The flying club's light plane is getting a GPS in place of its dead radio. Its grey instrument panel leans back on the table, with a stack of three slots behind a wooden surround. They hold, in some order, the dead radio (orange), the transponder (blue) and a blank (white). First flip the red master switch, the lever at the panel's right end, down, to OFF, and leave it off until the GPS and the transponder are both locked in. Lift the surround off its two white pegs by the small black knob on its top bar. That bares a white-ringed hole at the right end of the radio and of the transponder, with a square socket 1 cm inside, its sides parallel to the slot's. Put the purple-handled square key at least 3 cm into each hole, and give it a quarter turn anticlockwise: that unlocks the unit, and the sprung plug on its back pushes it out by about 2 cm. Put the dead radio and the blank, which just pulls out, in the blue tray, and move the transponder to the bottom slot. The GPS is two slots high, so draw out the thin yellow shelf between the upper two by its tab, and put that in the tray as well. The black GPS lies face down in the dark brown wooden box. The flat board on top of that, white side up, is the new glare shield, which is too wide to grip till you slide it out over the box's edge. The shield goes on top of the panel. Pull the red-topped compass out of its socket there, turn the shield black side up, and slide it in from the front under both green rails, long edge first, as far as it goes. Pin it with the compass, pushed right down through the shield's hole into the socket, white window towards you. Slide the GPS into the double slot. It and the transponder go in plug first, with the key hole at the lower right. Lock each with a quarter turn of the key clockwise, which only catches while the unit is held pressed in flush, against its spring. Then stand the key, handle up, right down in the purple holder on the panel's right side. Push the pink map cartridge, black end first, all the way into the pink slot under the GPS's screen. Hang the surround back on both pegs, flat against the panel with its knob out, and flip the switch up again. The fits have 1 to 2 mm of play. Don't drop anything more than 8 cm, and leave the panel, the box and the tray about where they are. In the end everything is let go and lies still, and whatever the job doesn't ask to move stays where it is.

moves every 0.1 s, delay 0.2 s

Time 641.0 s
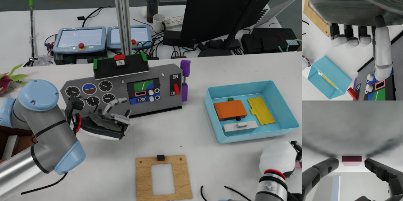C558 R637696299577564502498500600045 L477668346561514578529588462038

R500501500
R500502500
R500502500
hold
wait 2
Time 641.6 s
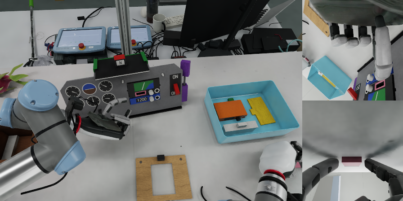C558 R637696299577564501498500600045 L477668346561514578529588462038

R500501500500500501460
R500501500500500501460
R500501500500500501474
R500500500500500500475
R500500500500500500475
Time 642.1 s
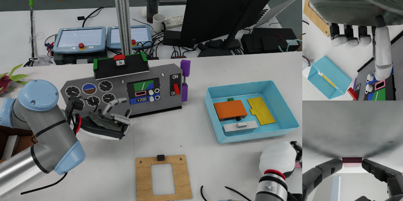C558 R637697299577564502498500600033 L477668346561514578529588462038

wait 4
R500497500 L495498501
R500494500 L489496501
R500491500 L484494502
R501492500 L488496501
R501490500 L490496502
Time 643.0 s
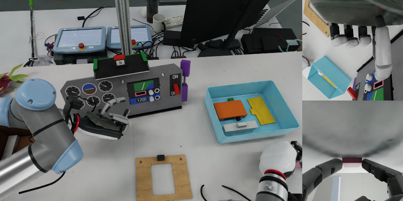C558 R637696298576564502498500600033 L474667346561514578529588462038

R501488501 L491497501
R501486501 L490496502
R501487501 L491497501
R501488501 L492496501
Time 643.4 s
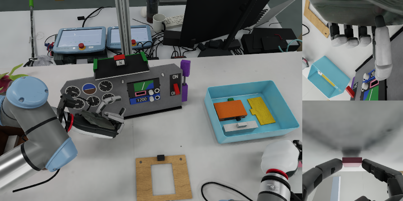C558 R637693298576564502498500600033 L471666347561514578529588462038

R501490501 L493497501
R502491501 L494498501
R502492501 L494499501
R501492501 L495498500
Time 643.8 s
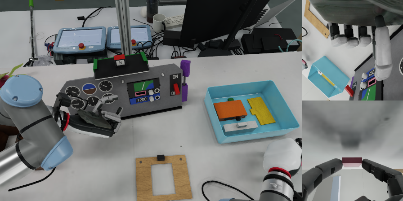C558 R637689298576564501498500600033 L468665347561514578529588462038

R501492501 L495498500
R501492501 L496498500
R501493501 L495499501
R501494501 L497498501
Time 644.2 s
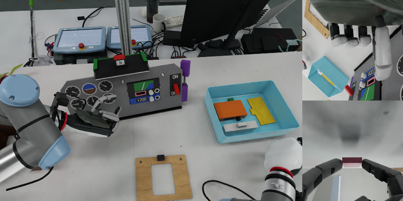C558 R637687298576564501498500600033 L467664347561514578529588462038

R501494501 L497499501
R501494501 L497499500
R501494501 L497499500
R501495501 L497499500
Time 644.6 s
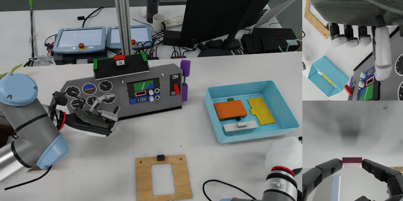C558 R637685298576564501498500600033 L466664347561514578529588462038

R502495501 L497499501
R501496501 L497499500
R501495501 L498499500
R501495501 L498499500
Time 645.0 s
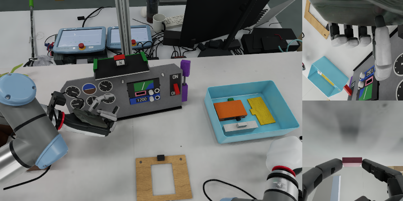C558 R637684298576564501498500600033 L465664347561514578529588462038

R501495501 L497499501
R501496501 L497499501
R501495501 L498499500
R501495501 L498499500
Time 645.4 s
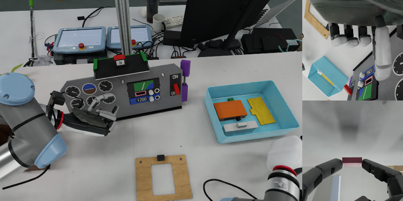C558 R637683298576564501498500600033 L464663348561514578529588462038

R501495501 L498499500
R501497501
R501498501
R501498501
